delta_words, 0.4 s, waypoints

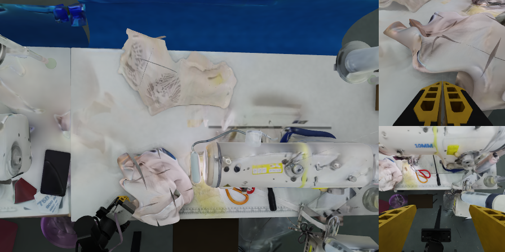R 422 803 -407, 1 88 48, 100 0 -1, 94. L -90 1095 -280, 45 67 59, 77 3 -63, 0. Camera 1107, 11 99 -4, 99 -11 0

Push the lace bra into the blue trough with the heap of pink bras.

R right 0 L right 16 up 3 away 6 tipnear 3 ccw 13 tipright 2
